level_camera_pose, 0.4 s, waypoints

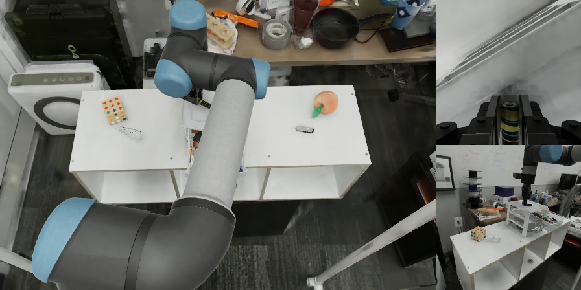R -60 851 593, 1 100 0, 50 0 86, 13. Camera 1053, 0 89 46, 100 0 0
R485713398501600500550500586013

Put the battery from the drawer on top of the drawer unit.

R485713398501600500550500586004
